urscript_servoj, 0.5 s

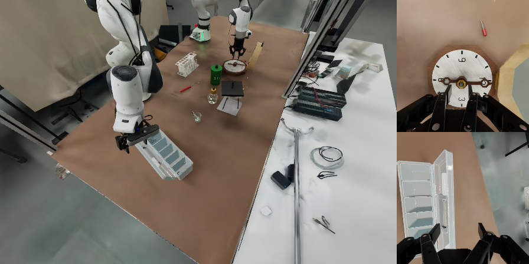R joints 3 14 -48 -112 -3 129 -23, 438 -962 248, -8 -24 -97, -29 -92 26, 80. L joints -36 25 -1 -112 2 137 -135, 497 156 105, -1 0 -100, 99 12 0, 38. Camera 852 -1125 857, -29 49 -82, 88 48 -2
servoj([0.0525, 0.2528, -0.8366, -1.9593, -0.0491, 2.2459, -0.4019]) # right
rq_move(22) # right
servoj([-0.6320, 0.4435, -0.0208, -1.9556, 0.0267, 2.3826, -2.3497]) # left
rq_move(144) # left

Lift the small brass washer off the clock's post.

servoj([-0.6336, 0.5025, -0.0176, -1.9579, 0.0277, 2.4495, -2.3499]) # left
rq_move(145) # left
